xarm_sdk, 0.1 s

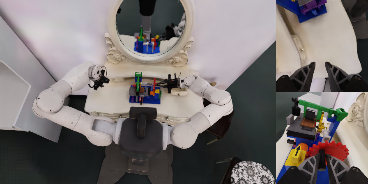R 452 -125 141, 13 87 -48, 97 0 25, 14. L 387 290 230, 19 -10 -98, -93 29 -21, 21. Camera -199 12 1242, 47 2 -88, 6 -100 1
right.set_servo_cartesian([452.3, -124.9, 140.9, 152.0, -57.3, 114.0])
right.set_gripper_position(144)
left.set_servo_cartesian([387.1, 289.9, 230.2, -167.8, -2.3, -107.5])
left.set_gripper_position(221)

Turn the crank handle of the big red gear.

right.set_servo_cartesian([448.8, -124.8, 137.1, 151.8, -57.5, 114.0])
right.set_gripper_position(123)
left.set_servo_cartesian([386.9, 289.9, 230.0, -167.8, -2.3, -107.5])
left.set_gripper_position(224)
